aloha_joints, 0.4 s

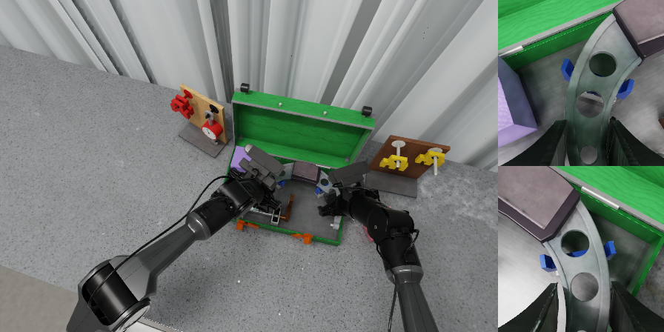R joints 14 117 -100 17 43 -25, 504 -108 59, 47 34 -81, 58 -81 0, 35. L joints -30 118 -99 5 39 -12, 479 69 61, 55 -23 -80, -38 -93 0, 31. Camera 156 12 807, 43 13 -89, 29 -96 0
[-0.516, 2.062, -1.722, 0.085, 0.689, -0.207, 0.31, 0.246, 2.046, -1.751, 0.304, 0.754, -0.434, 0.35]

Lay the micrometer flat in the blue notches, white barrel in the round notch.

[-0.513, 2.082, -1.727, 0.090, 0.690, -0.229, 0.13, 0.250, 2.056, -1.739, 0.306, 0.738, -0.437, 0.14]
